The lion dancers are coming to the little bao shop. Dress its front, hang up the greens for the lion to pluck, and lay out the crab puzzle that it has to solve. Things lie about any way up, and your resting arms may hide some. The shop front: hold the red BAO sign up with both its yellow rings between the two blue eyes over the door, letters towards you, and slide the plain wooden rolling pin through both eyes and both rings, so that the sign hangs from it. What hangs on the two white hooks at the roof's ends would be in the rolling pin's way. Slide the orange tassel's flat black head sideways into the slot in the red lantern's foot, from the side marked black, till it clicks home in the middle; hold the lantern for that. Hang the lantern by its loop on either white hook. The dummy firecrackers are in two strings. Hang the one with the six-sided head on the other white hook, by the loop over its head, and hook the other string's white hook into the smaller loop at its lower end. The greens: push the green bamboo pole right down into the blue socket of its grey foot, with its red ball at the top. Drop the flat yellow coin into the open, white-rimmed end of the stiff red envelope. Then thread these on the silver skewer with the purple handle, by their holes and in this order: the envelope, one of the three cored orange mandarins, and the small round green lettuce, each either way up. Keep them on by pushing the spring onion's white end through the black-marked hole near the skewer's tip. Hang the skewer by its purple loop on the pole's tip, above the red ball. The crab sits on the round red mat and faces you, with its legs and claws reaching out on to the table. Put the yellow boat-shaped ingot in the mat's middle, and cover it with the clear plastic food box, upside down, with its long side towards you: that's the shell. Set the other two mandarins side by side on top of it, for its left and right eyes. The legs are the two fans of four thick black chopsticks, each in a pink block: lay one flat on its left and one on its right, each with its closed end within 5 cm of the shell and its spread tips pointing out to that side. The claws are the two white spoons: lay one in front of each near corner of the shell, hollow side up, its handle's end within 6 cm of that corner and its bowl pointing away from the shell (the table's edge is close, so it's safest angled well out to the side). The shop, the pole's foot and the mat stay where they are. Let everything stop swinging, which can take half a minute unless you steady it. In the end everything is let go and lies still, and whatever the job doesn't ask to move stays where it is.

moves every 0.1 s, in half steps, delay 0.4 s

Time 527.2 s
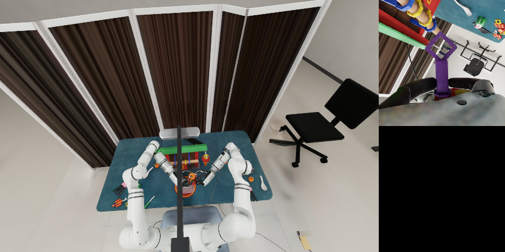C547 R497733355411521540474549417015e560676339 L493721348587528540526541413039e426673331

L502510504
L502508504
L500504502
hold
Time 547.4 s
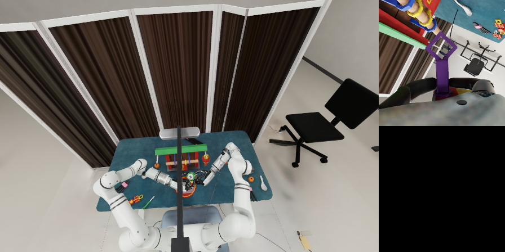C547 R497733355411521540474549417015e560676339 L492715344565527571567523429047e400661315

L500502504
L500502502
hold
hold
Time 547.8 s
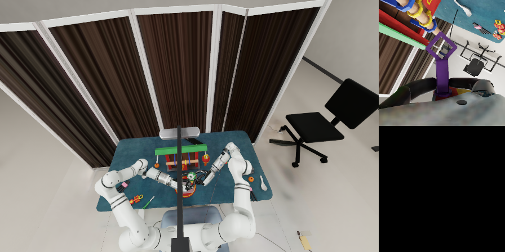C547 R497733355411522540474549417015e560676339 L493716345565527571567523429047e401662316

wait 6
L500502502500498500524
L500502502500498500524
L500502502500500500520
R502506500 L500496496500502500506
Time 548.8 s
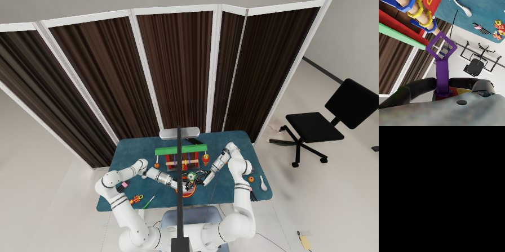C547 R497733355411522540474549417015e560676339 L493716345565527571567523429047e401662317

R502506500 L500498496
R502504500 L500498496
hold
hold
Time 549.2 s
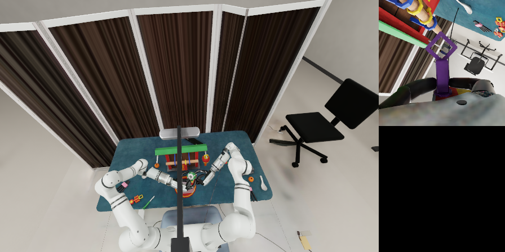C547 R497733355411521540474548416015e560676339 L493717346564527571568523430060e401662317

hold
L485480481
L473464462
L463456455
L476470472
L470480470
